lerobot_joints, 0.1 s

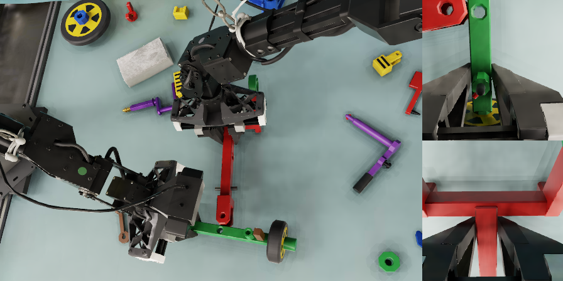R joints -7 28 4 12 60 72, 21 -19 31, -17 1 -99, 6 -100 -2, 15. L joints -17 17 21 -4 30 -9, -139 30 42, -11 -34 -93, -99 11 8, 15. Camera -244 -205 707, 34 29 -89, 10 -96 -27
{"right_j1.pos": -7.2, "right_j2.pos": 27.6, "right_j3.pos": 3.6, "right_j4.pos": 12.1, "right_j5.pos": 60.1, "right_j6.pos": 72.0, "right_grip.pos": 22, "left_j1.pos": -17.5, "left_j2.pos": 17.0, "left_j3.pos": 20.9, "left_j4.pos": -3.8, "left_j5.pos": 29.6, "left_j6.pos": -9.2, "left_grip.pos": 23}

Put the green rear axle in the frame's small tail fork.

{"right_j1.pos": -7.3, "right_j2.pos": 27.7, "right_j3.pos": 3.2, "right_j4.pos": 12.2, "right_j5.pos": 60.3, "right_j6.pos": 71.8, "right_grip.pos": 0, "left_j1.pos": -17.6, "left_j2.pos": 17.5, "left_j3.pos": 19.8, "left_j4.pos": -2.9, "left_j5.pos": 29.8, "left_j6.pos": -10.0, "left_grip.pos": 0}
